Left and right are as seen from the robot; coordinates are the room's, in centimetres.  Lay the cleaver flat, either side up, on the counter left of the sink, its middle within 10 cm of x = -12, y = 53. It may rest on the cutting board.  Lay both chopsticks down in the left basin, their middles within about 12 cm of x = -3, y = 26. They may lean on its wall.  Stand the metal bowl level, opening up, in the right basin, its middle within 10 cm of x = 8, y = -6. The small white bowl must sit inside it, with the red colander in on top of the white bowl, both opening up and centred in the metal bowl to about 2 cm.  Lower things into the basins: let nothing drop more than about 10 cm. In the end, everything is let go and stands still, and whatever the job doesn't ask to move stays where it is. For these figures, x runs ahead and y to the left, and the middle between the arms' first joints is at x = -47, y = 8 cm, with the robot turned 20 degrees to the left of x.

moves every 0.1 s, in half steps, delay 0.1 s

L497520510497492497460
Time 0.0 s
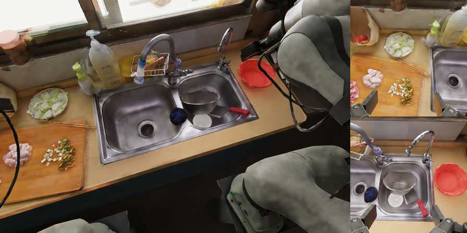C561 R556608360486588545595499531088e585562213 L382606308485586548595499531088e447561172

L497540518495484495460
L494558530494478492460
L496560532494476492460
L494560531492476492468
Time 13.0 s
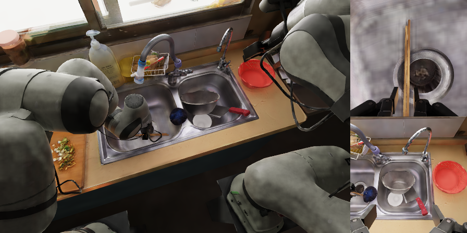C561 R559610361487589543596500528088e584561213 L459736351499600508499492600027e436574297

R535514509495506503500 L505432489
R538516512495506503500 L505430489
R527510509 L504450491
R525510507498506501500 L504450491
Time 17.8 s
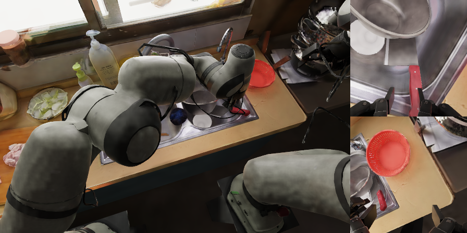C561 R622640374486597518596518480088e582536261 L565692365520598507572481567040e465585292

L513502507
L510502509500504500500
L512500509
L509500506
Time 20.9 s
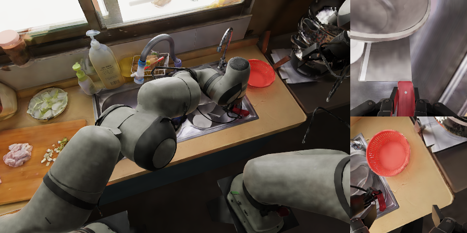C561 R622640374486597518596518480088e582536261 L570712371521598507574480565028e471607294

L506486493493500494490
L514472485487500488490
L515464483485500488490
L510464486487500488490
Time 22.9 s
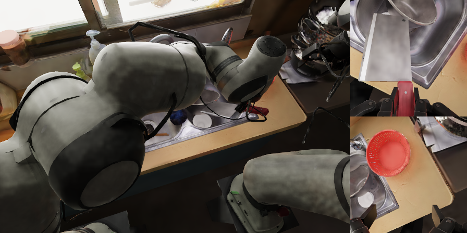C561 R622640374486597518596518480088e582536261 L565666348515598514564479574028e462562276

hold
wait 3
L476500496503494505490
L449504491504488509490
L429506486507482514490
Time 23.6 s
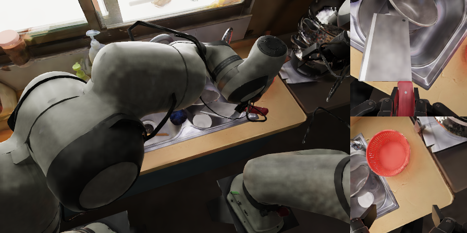C561 R622640374486597518596518480088e582536261 L561667347511598515562481576028e461560274

L430504484509482513490
L434506485509484513490
L432506484507482512490
L429504488509482515490
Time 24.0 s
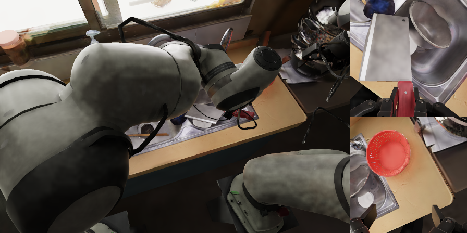C561 R622640374486597518596518480088e582536261 L547668344500598521553483583028e458553268

L429506486509482515490
R479510501498508499460 L432506482509482513490
R458522502496516501460 L429506486507484512490
R439532503492520498460 L429504488507484514490
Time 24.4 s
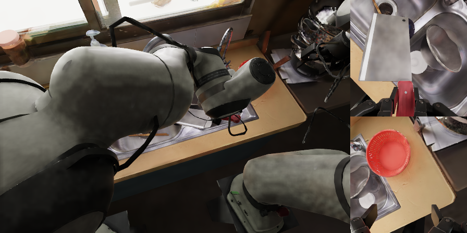C561 R619641374486597517595518476082e581536261 L534669341488596525544483588028e456549263

R442532501492524498469 L431502486507482514490
R442530501492524498478 L431504486509484513490
R442530500492524498487 L429506486507484512490
R442530500492524498500 L428506490505484512490
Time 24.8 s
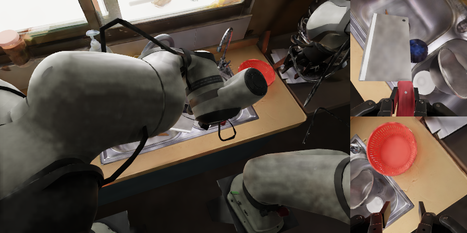C561 R605648375489598513589516457045e579535262 L517670337474593527533482593028e453546259

R442530501493524496500 L430504492505486512490
R444532502492524498500 L431502495508488510490
R442534501492524498500 L430504492506486510490
R441532503492524498500 L429504496504486509490
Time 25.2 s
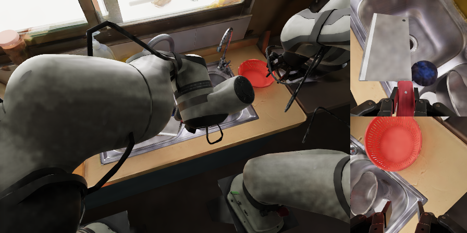C561 R592655374491599510580513441045e576535264 L503671336464590527524481595028e450544256

R439532505494524498500 L430504498504488509490
R439532505494524498500 L430504500504490507490
R441534503492524498500 L428504498504490507490
R439534503492524500500 L427504502502490507490
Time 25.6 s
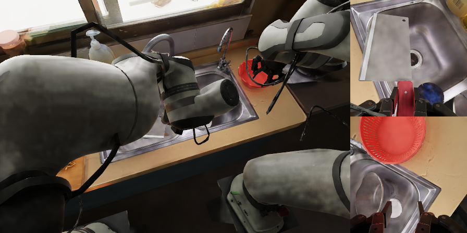C561 R579661375494600506568509427045e574534269 L488672336457587525517481597028e447542254

R437532504492524500500 L429506504503490505490
R439532505494524498500 L430504507503492505490
R439532505494522498500 L430504507501492504490
R439536505494522500500 L432506507501492504490
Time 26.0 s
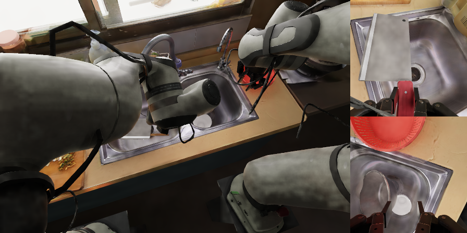C561 R568667375495600503556505417045e571534275 L475674337452585523511480597028e443541254

R443538504492522500500 L432506509501494502490
R443540506494518498500 L432506509501494502490
R443540506494516498500 L430504509499494502490
R447546507496514499500 L431504511499494502490
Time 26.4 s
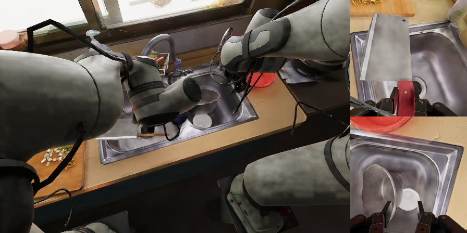C561 R556675375495600499543501410045e567535284 L461675338449584520506480598028e440540253

R448548509496510501500 L433506512501494502490
R454556509 L432506509501494502490
R457558507 L432506509501494502490
R463552507 L432506509499494502490
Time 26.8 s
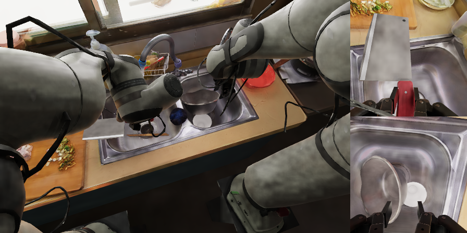C561 R545686377495600497538499407045e563538296 L445676341446583517500480598028e437539254

R465546507 L432506509499494504490
R482524506 L433504512501494504490
R495510503 L433506512501494502490
L431510511501494502490
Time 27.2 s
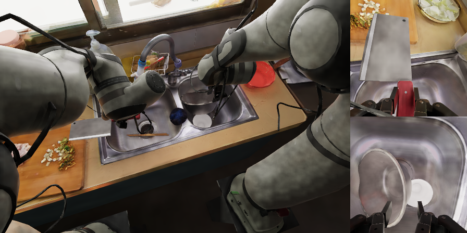C561 R540692378495600497538500407045e560540302 L430677343443581514495480598028e434539255

L432510509499494502490
L433512512499496502490
L435514512499496502490
L434520516
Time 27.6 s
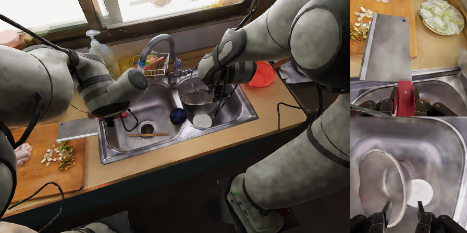C561 R541692377495600497538499407045e560540302 L418679344442581511491480598028e432540258

L436524514499498502490
L438528517e508516533
L438532515501498502490e509518535
L446534517
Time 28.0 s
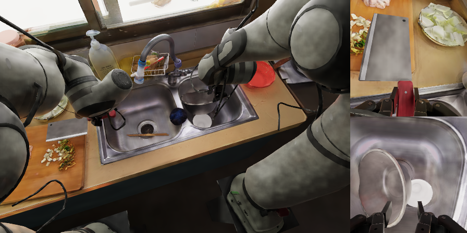C561 R541692377495600497538499407045e560540302 L402685347441580510489480597028e431543264

L451530514
L464520513
L471516509499502502490
L477516509
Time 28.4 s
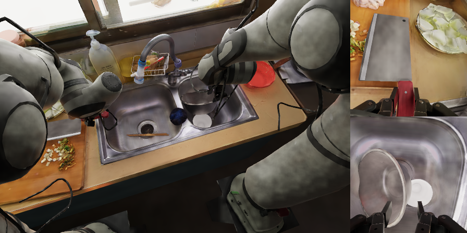C561 R540692377495600497538499407045e560540302 L395689349440580510489480597028e431546269

L477518509
L480514507
L489506503
L493506504
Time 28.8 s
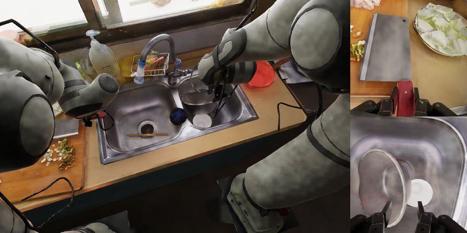C561 R540692377495600497538499407045e560540302 L391692350440579509489480597028e431548272

L493510504e516508510
L489514503e517512515
L491514504
L491510504
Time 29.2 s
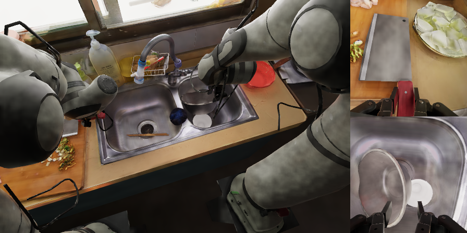C561 R540692377495600497538499407045e560540302 L389694351440579510490480597028e433549274

L493506504500500500518
L496506501500500500518
L499502502500502500518
L500502500500500500512
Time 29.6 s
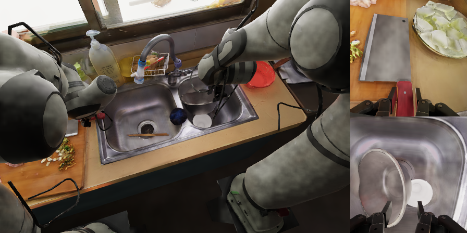C561 R540692377495600497538499407045e560540302 L388695352440579510490480597042e433550275

hold
hold
hold
hold
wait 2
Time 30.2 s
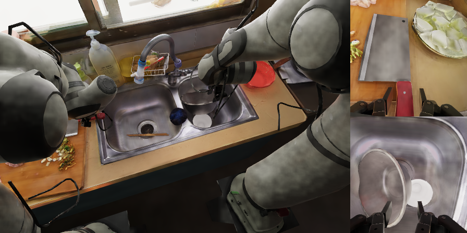C561 R540692377495600497538499407045e560541303 L388695352440579510489480597046e433550275

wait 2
R498514499501500498500 L511472497499504498500
R498528499 L522446493497506497500
R498538499503500497500 L529426491497504495500
R498542501 L543444484492512490500
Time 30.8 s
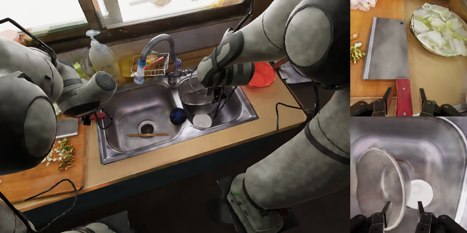C561 R540696377495600497538499407045e559542305 L391688351441580511492481598046e431546270

R498544499501500496500 L556468482488520482500
R498544499 L564478477487522478500
R498538501 L561474481487524478500
R499532502 L563476481487524480500
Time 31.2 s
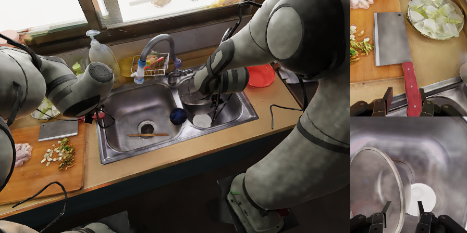C561 R540706377497600497538499407045e556547314 L405680348455589512507490599046e428540258

R500534500 L565480480487522480500
R499522502502500501460 L567482482488522482500
R499506502502500501460 L564482484488522482500
R500494500500500500460 L566484484489522485500
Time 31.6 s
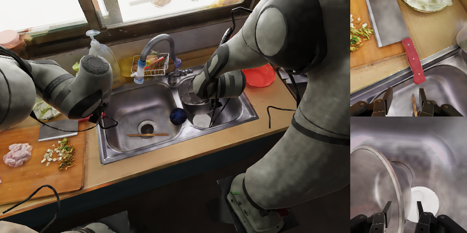C561 R540711377497600498538499407033e555550318 L419677345469595510523497597046e426537251

R501494498500500500467 L568486487489522487500
R501498498500500500476 L569490487490522489490
R500498500501500498486 L569490489490522489490
R499496502501500498493 L566492492492522490492
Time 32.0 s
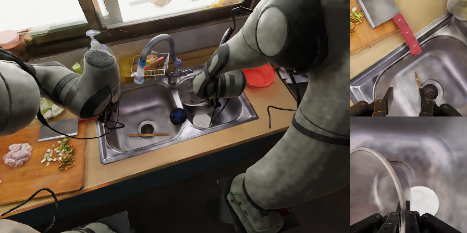C561 R541711376498600497537498407006e555549317 L433675342479598508539501592035e427537248

R494494507502500501495 L566492492494520492500
R495464503502500501495 L559494495495516495500
R499436498502500501495 L550496497497514497500
R500414494 L542496498497514497500
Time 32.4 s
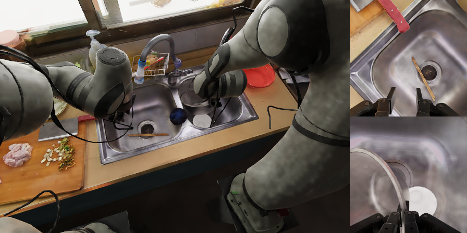C561 R541708376498600497537498407005e555548315 L445674341484599507549502587036e429537247

R501446498 L523500498497508497500
R509458496 L527500499497508497500
R520450493 L533500500499510498500
R526424488502500501496 L548500500499512498500
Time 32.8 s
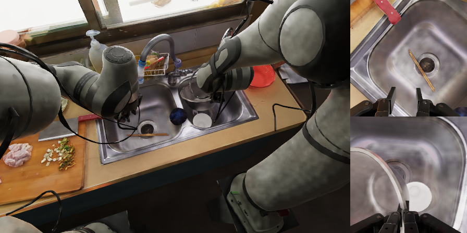C561 R542695375498600498537499407005e559541303 L452674341487599506557502582036e430537248

R518446488 L531500500498508499500
R519458490 L525500500496508499500
R524454494498498499496 L531498500497512497500
R533428492499500502496 L548498498497514497500
